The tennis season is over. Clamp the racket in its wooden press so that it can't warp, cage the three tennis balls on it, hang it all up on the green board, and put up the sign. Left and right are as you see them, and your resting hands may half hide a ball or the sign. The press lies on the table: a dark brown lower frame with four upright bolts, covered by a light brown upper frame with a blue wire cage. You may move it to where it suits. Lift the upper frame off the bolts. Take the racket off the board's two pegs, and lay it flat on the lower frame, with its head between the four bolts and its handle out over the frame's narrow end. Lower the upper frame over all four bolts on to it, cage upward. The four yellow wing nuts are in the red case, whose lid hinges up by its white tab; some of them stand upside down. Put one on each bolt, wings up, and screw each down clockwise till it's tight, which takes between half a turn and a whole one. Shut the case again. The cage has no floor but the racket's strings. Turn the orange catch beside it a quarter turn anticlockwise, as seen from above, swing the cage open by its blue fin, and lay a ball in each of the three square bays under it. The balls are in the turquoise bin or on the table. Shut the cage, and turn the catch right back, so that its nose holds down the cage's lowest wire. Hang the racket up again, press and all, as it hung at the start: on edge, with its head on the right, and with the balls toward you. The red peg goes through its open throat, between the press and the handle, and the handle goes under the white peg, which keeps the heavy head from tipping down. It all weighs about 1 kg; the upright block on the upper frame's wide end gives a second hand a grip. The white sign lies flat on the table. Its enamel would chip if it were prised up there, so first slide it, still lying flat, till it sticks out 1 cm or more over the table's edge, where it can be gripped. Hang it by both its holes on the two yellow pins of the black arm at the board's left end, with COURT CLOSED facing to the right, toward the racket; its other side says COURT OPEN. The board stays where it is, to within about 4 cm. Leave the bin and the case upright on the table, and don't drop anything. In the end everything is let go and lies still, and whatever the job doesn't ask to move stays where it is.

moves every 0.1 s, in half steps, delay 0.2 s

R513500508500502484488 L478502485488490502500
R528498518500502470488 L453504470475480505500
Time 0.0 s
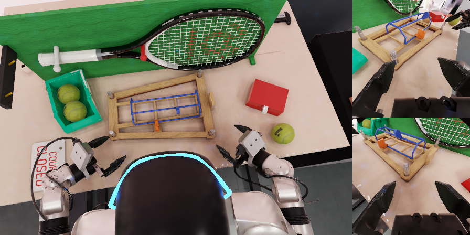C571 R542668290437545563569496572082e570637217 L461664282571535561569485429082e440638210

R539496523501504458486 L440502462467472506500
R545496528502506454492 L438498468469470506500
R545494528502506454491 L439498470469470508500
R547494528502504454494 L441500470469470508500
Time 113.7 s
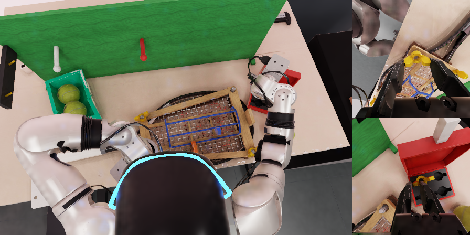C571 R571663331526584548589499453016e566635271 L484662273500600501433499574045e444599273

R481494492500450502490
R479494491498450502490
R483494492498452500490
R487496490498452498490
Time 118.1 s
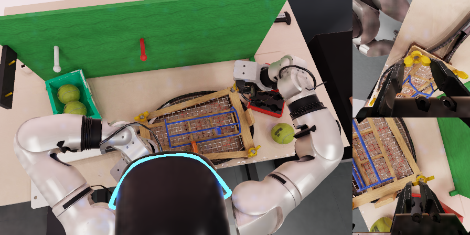C571 R550656323462591515515491598016e575612272 L484662273500600501433499574045e444599273

R494514503503500490490
R494514501
R498514500
R498512502
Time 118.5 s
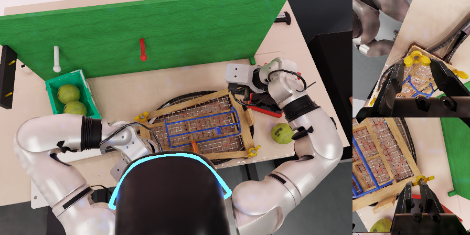C571 R550658324467593516516488598016e575612272 L484662273500600501433499574045e444599273

R500512500
R502510500
R506506501
R506506501
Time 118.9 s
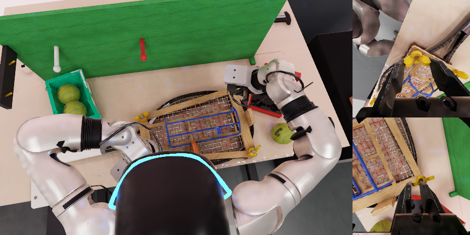C571 R549659324467593517515488598016e575613272 L484662273500600501433499574045e444599273

R506504501
R506506501498498514490
R506506501495498528490
R506506501491502537490
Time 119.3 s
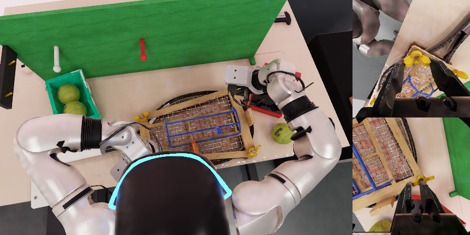C571 R550660324466593516513487598016e575614272 L484662273500600501433499574045e444599273

R506504501491502539490
R504502500495502526490
R502500500498502514490
hold
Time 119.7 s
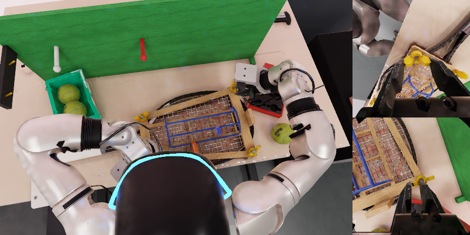C571 R551661324448584512516496599015e574616272 L484662273500600501433499574045e444599273

hold
hold
hold
R498502500500516500490 L500502500
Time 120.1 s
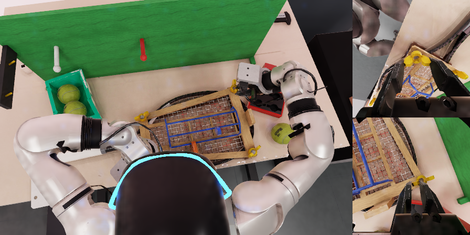C571 R551661324447584513517496598016e574617272 L484662273500600501433499574045e444599273

R496504501500530500490 L500504500
R496504501500540498490 L500504498500540500490
R496504501500544498490 L500504498500578500490
R496504501500544500490 L498504500500604502490
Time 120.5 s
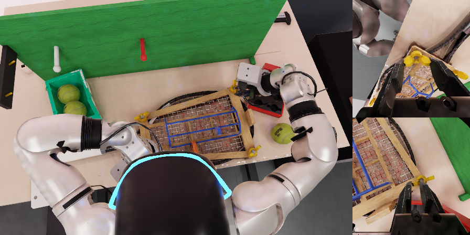C571 R550661324449583520530496595016e576616270 L484663273500600501436499577045e445600274

R496502503498546500490 L496504500498610502490
R496502503498544500490 L494502501500574504527
R498504504500544498490 L496502501500534502527
R498504504500544498490 L498500500500508502523
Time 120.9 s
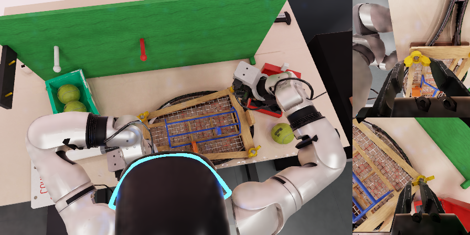C571 R549661325457584533557496582016e578616267 L484663272500600501492499600058e447604276

R498502504500544498490 L502498500500502500505
R498504504500546498490
R498504504500544498490 Le504478500
R500502504500544498490 Le504474499
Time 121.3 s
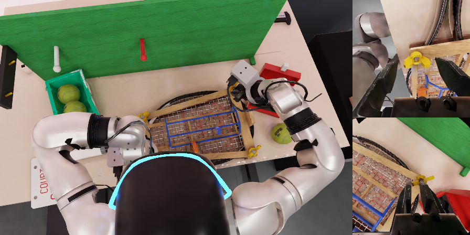C571 R548661325466584543574496567016e577618268 L484663273500600501494499600071e448604276

R498504502498542500490
R500504502498544500490 L499504496
R502502502498544500490
R502504498498528500490 L500500500500456500500
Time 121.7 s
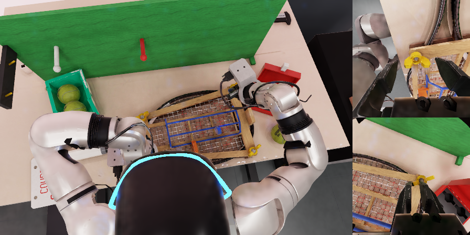C571 R547662326479584550589495545016e574625269 L484663272500600501494499600071e448602276

R504502497498512498490 L502500500500410500500e492464487
R504502497500502496514e513486494 L501500494496378498500
R502502496500500496511e517480492 L501504492494368497500
R499504496500498498508 L501502494496368500500
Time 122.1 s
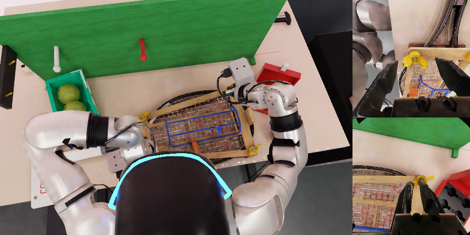C571 R548661327486584553594495534021e571629271 L484663273500600502447498585071e446599274

R490506497 L500500496498370502500
L499500496498370502500
L499500496498370500500e483534492
R505480495e517468496 L499506496498414500500e488532497
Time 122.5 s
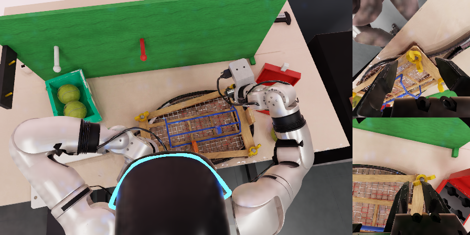C571 R547662326484584552594496535026e573626270 L484663272499600500403499523071e442600272

R503464490e521458495 L502508500502458498500
R495468489 L501506504504490499500
R489484491496486500507 L502504502502498498460
R495492495493474493507 L502502502502500498460
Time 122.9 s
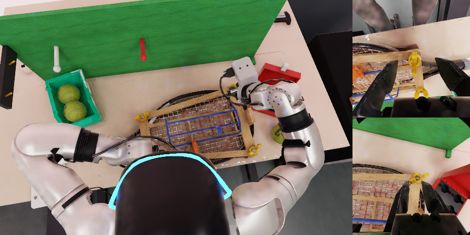C571 R548658325486584553594494534026e574623270 L484665272499600499400499495071e441603272

R502494498494464485510 L502500502502500498460
R510502499492462481507e507450505 L502500502502500498462
R510506499494460481508e508448501 L498500502502500502474
R506508501494460483505 L496500501502500502477
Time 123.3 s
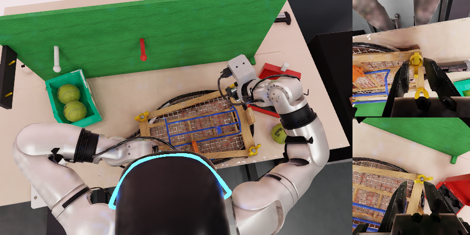C571 R546656324480586546585492552038e575618271 L484665272501600499400501495024e441604272

R502512498492458483507 L496502501500500502477
R506506501494460481505 L496500501500500502477
R510506499494460481506
R510506499494460481500
